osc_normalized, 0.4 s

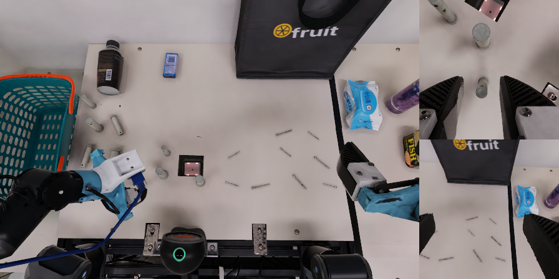R 199 -282 332, 77 2 -64, 4 -100 2, 96. L 182 163 73, 16 -30 -94, -87 -49 1, 38. Camera 107 -24 691, 29 1 -96, 1 -100 -1

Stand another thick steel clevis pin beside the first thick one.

[0.000, 0.000, 0.000, 0.000, 0.000, 0.000, -1.00, 0.106, -0.157, -0.069, 0.000, 0.000, 0.000, 0.19]
